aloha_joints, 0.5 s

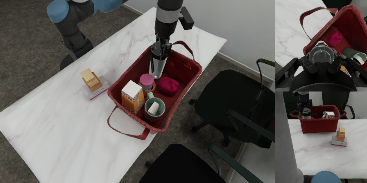R joints -179 -76 97 -112 -90 -50, 568 146 193, 1 0 -100, 78 -63 0, 78. Camera 770 -222 603, -31 33 -89, 74 67 -1
[-3.120, -1.321, 1.697, -1.956, -1.573, -0.872, 0.91]

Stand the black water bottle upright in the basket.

[-3.122, -1.319, 1.710, -1.971, -1.573, -0.872, 0.45]
